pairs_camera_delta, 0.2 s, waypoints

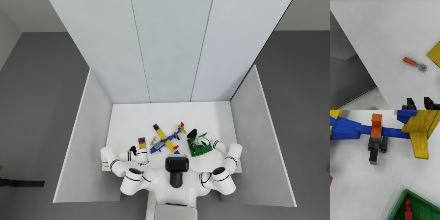R 239 293 1513, -15 28 95, 74 -61 29, 19. L -174 403 1369, -9 40 91, 51 -77 38, 24. Camera 1522, -2 -46 -89

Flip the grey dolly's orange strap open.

R: position x=+2 y=-2 z=-1 rotation rx=+0.1 ry=+0.2 rz=+0.3 grip=-1 | L: position x=+0 y=+0 z=+0 grip=+1
